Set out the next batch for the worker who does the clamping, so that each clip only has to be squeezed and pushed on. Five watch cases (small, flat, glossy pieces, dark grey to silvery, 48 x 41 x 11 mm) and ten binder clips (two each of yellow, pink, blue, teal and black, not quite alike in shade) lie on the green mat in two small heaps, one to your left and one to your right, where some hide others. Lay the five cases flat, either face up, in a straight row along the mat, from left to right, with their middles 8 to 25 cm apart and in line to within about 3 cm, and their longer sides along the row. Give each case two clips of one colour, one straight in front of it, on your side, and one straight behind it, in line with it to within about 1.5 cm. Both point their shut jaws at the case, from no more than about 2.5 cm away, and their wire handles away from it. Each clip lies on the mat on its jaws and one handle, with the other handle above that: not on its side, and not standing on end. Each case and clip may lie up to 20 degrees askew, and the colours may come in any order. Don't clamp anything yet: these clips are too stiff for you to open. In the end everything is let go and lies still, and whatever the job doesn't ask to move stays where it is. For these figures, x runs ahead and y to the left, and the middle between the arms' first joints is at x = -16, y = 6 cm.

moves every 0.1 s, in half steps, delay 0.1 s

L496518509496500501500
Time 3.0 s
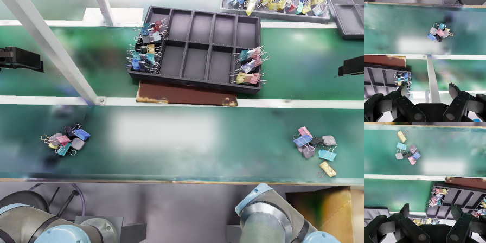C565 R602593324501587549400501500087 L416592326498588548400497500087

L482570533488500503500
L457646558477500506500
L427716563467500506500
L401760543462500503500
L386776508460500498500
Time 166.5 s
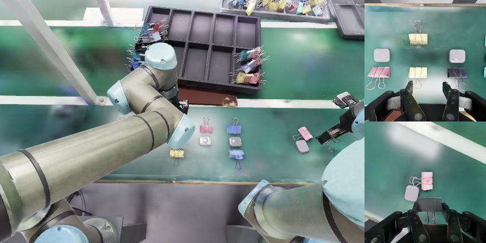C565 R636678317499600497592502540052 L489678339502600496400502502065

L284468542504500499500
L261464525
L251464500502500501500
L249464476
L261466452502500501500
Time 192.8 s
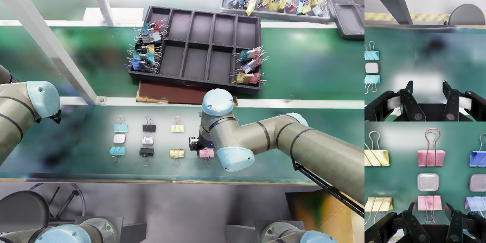C565 R528690307502599490600498498065 L389663327500600500400500502065

R499480504
R499472504
R499472502
R500474502
R499474502
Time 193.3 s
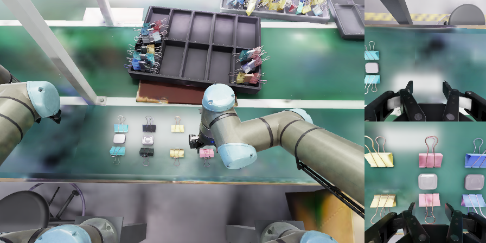C565 R528685307502599489600498498065 L389663327500600500400500502065

R499482502
R499490502
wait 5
R507500504500502500500
R530502519500512500500
R563502538502528500500
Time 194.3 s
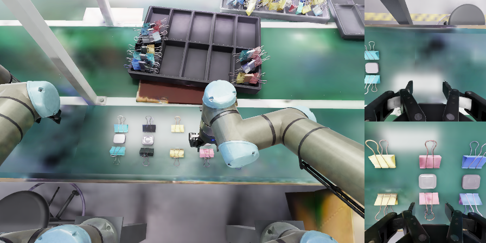C565 R529683308501599490600498497065 L389663327500600500400500502065

R600506553502544500500
R630508558504558499500
R657510560504566499500
R677508551505574497500
R693510538505578497500
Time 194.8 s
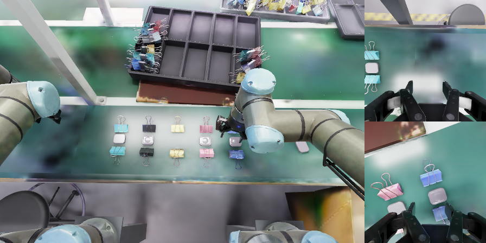C565 R559684322498600493589498454065 L389663327500600500400500502065

R700510518505582497500
R700510500505580497500
R691508481505578497500
R676508469505572497500
R653508460503566497500
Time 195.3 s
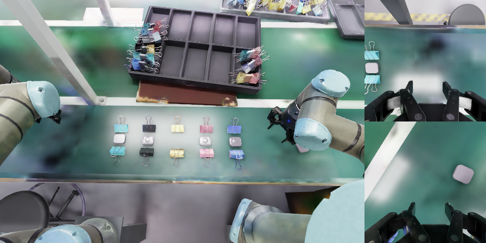C565 R598686322499600498551499414065 L389663327500600500400500502065

R626506458501554498500
R594506462501542498500
R557504473502526500500
R523504486502512500500
R503502497
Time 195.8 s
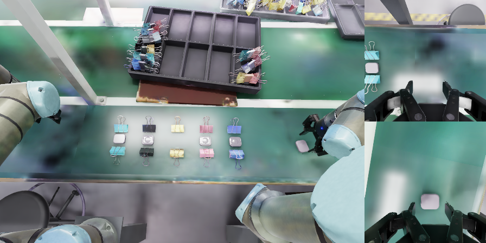C565 R622687315500600500517500402065 L389663327500600500400500502065

R498502499
hold
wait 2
R500508498
R500514500
R500518500
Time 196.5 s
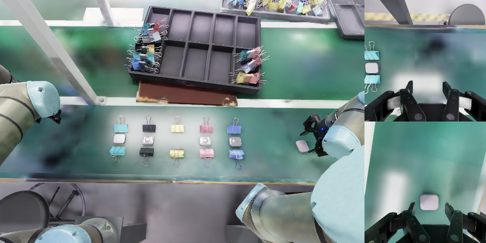C565 R622687315500600500517500402065 L389663327500600500400500502065

R500516500
R500514498
R500514500
R500512500
R500512500
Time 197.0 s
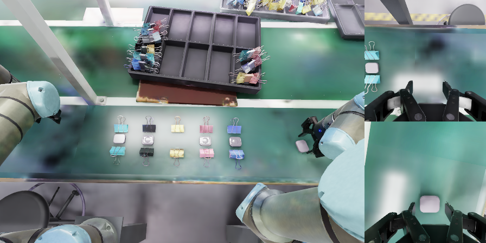C565 R622690315500600500517500402065 L389663327500600500400500502065

R500510498
R500510498
R500508500
R500508500
R500506500
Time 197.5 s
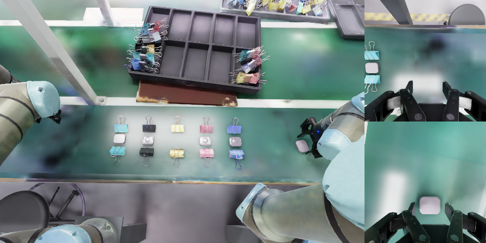C565 R622692315500600500517500402065 L389663327500600500400500502065

R500506498
R500506500
R500508500
R500508500
R500506500
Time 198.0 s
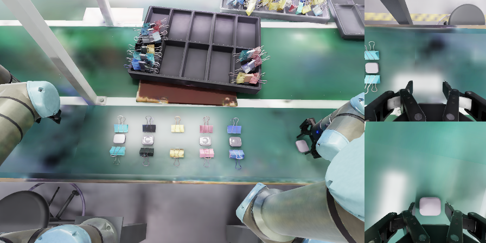C565 R622694315500600500517500402065 L389663327500600500400500502065

R500506498
R500506498
R500508498
R500508500
R500506500
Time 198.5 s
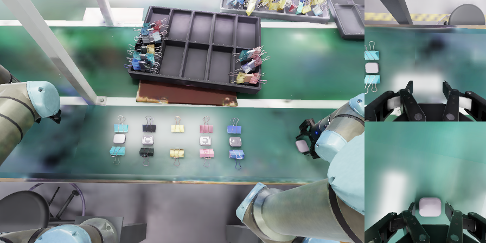C565 R622695315500600500517500402065 L389663327500600500400500502065

hold
hold
hold
hold
R500500500500500500460
R500500500500500500460
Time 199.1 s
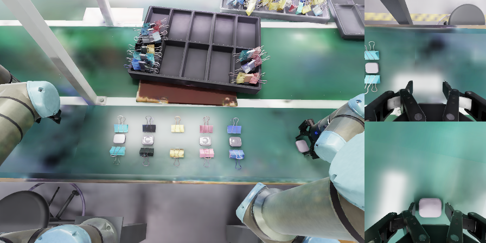C565 R622695315500600500517500402064 L389663327500600500400500502065

R500500500500500500460
R500500500500500500460
R500500500500500500460
R500500500500500500460
hold
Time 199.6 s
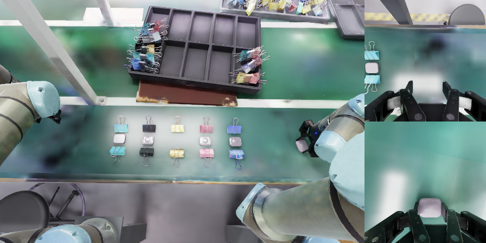C565 R622695315500600500517500402048 L389663327500600500400500502065

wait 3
R500488500
R500476500
R502466501
R502472501
R502476501
R502476501
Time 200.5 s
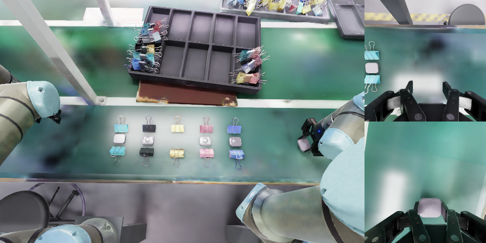C565 R621691314500600500517500402048 L389663327500600500400500502065

R502474501
R502472501
R502474501
R503472503
R502474501
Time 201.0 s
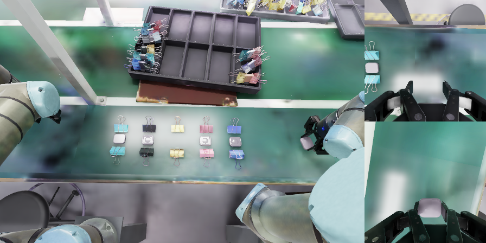C565 R621686315500600500517500402048 L389663327500600500400500502065

R502472501
R502482501
R502490501
hold
hold
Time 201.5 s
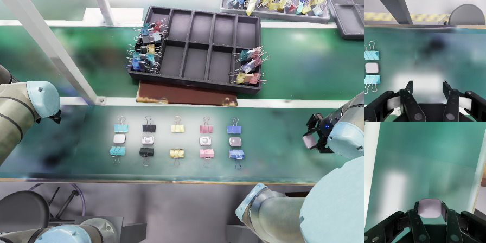C565 R622682315500600500517500402048 L389663327500600500400500502065

R495498505500496500490
R480496517500490500490
R455496536500478500490
R427494553500468500490
R399494566500458500490
R372494573500450500490
R347496573500444500490
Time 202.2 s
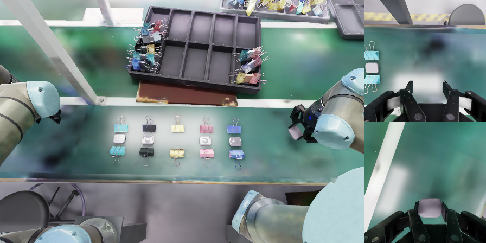C565 R607681325500600500538500408047 L389663327500600500400500502065

R322496565500438500490
R299496554500434500490
R283496538500432500490
R273498517500432500490
R272500495500432500490
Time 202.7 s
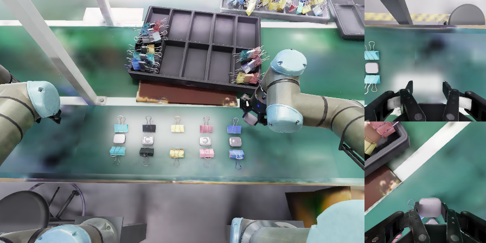C565 R565680337500600500578500437047 L389663327500600500400500502065

R277502473500434500490
R287502456500438500490
R305502444500444500490
R330502437500452500490
R363504439500460500490
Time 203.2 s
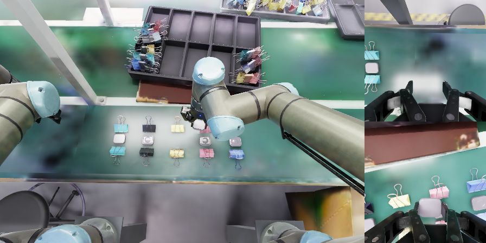C565 R517680329500600500598500481047 L389663327500600500400500502065

R398504447500470500490
R438502466500482500490
R471500484500492500490
R493500498
hold
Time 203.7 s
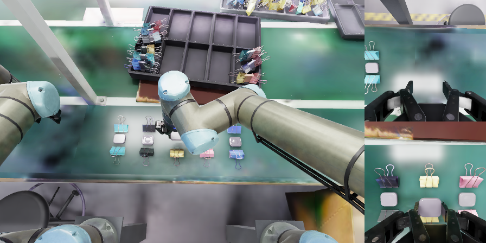C565 R500681321500600500600500498047 L389663327500600500400500502065

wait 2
R498510500
R498520500
R500520500
R501520498
R500518498
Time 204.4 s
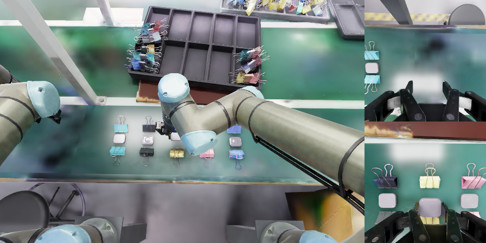C565 R499684321500600500600500498047 L389663327500600500400500502065

R500520500
R500518500
R500518498
R500518498
R501516498
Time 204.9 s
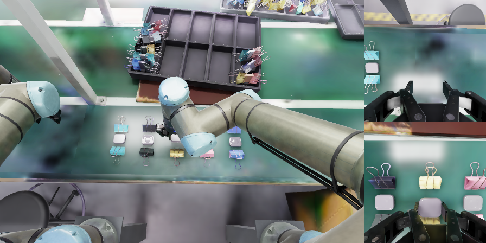C565 R499687321500600500600500498047 L389663327500600500400500502065

R501514498
R501514498
R500512500
R500512500
R500510500
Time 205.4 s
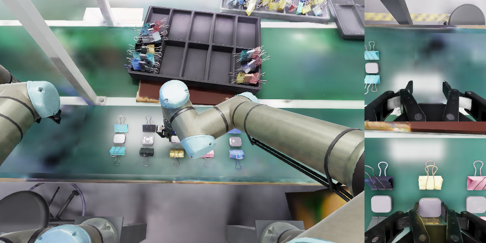C565 R499690321500600500600500498048 L389663327500600500400500502065

R500510498
R501508498
R501506498
R500506498
R500506500
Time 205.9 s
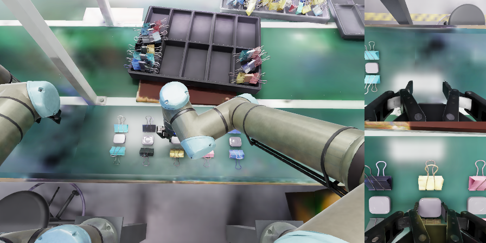C565 R499692321500600500600500498048 L389663327500600500400500502065

R500508500
R500508498
R501508498
R501506498
R500506498
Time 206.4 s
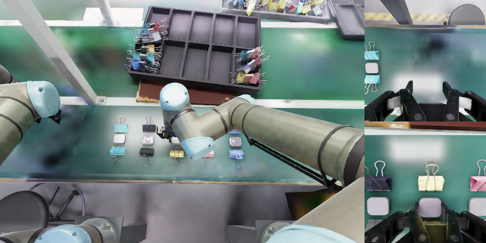C565 R499693321500600500600500498048 L389663327500600500400500502065

R500506500
R500508498
R500506498
R501506498
hold
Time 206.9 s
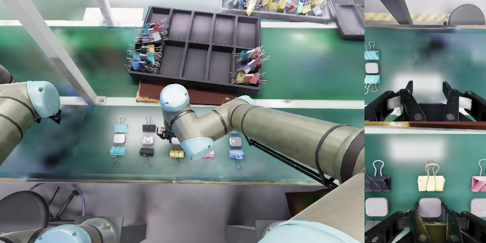C565 R499694321500600500600500498048 L389663327500600500400500502065

hold
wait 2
R500500500500500500514
R500500500500500500513
R500500500500500500513
R500500500500500500509
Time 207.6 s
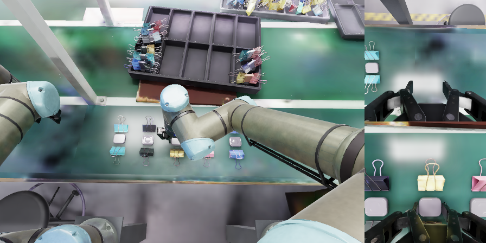C565 R499695321500600500600500498056 L389663327500600500400500502065

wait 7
R500488500
R500476500
R498464500
R499470502
R499474502
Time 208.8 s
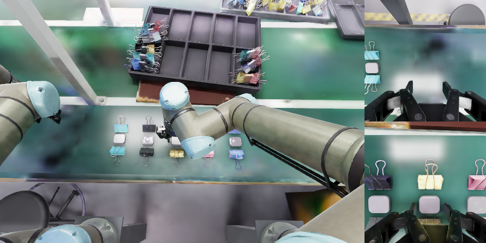C565 R500690320500600500600500498060 L389663327500600500400500502065

R499476502
R499472502
R499472502
R499472502
R499472502
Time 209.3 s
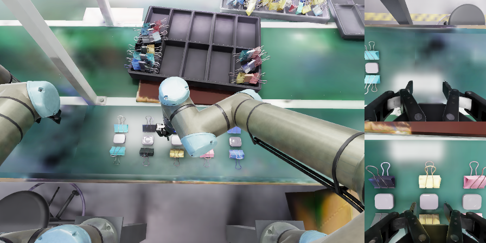C565 R500686320500600500600500498060 L389663327500600500400500502065

R499472502
R498472500
R499480502
R498488500
R499496502
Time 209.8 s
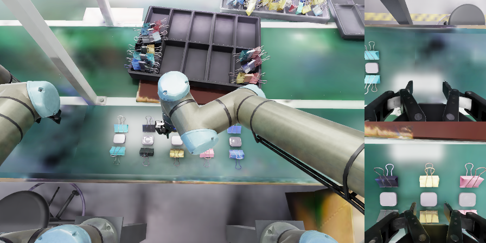C565 R500681320500600500600500498060 L389663327500600500400500502065

R498496500
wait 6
R504478499
R517424496
R533360485
R550320469
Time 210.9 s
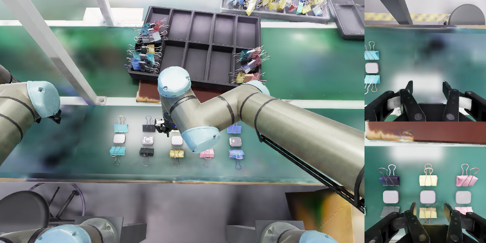C565 R501673320500600500600500499060 L389663327500600500400500502065

R553328456
R542376461
R520440481
R505486497
hold
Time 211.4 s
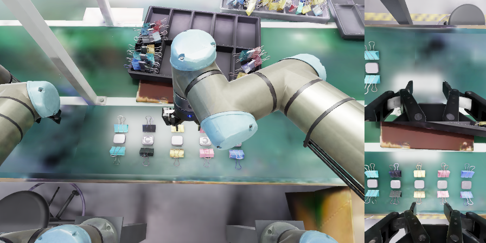C565 R509645313500600500600500499060 L389663327500600500400500502065

hold
hold
hold
hold
hold
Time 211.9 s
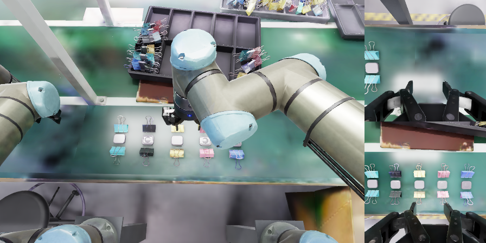C565 R509645313500600500600500499060 L389663327500600500400500502065

hold
hold
hold
hold
hold
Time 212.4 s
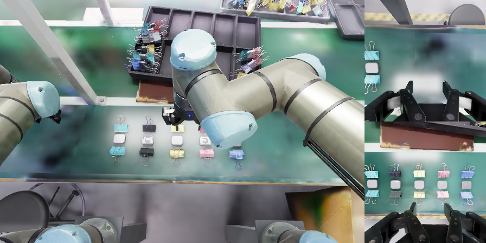C565 R509645313500600500600500499060 L389663327500600500400500502065

hold
hold
hold
hold
hold
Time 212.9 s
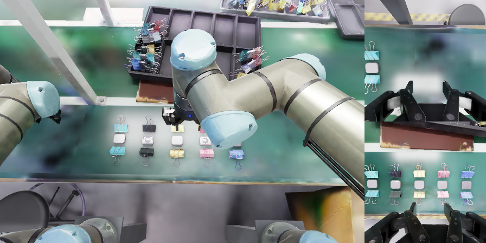C565 R509645313500600500600500499060 L389663327500600500400500502065

done
